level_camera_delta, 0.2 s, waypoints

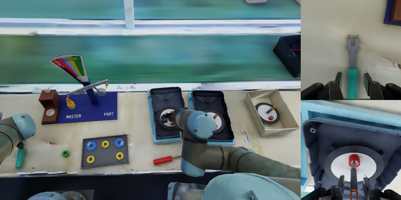R 122 723 375, -16 83 54, -96 -1 -27, 36. L -531 746 222, 0 100 0, 98 0 22, 43. Camera 799, 3 85 53, 100 -4 0

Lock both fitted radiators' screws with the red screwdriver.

R500500500500500500499 L500500500500500500499
